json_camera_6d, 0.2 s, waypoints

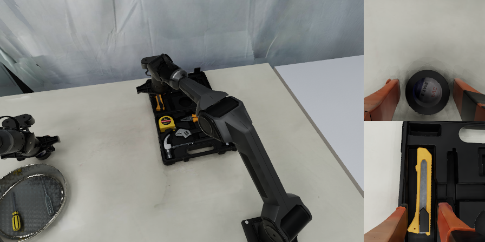R -88 -108 896, -13 24 96, 96 -21 18, 32. L -483 99 793, -19 25 95, 92 -30 26, 61. Camera 717, 2 -62 -78
{"right": {"position": [-0.088, -0.108, 0.896], "rotation": [-0.249, -0.947, 0.205, 0.960, -0.214, 0.180], "gripper": 0.032}, "left": {"position": [-0.483, 0.099, 0.793], "rotation": [-0.350, -0.921, 0.172, 0.917, -0.299, 0.265], "gripper": 0.061}}

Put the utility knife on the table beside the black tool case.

{"right": {"position": [-0.088, -0.108, 0.896], "rotation": [-0.248, -0.947, 0.205, 0.961, -0.213, 0.179], "gripper": 0.032}, "left": {"position": [-0.483, 0.099, 0.793], "rotation": [-0.347, -0.922, 0.173, 0.918, -0.296, 0.264], "gripper": 0.062}}
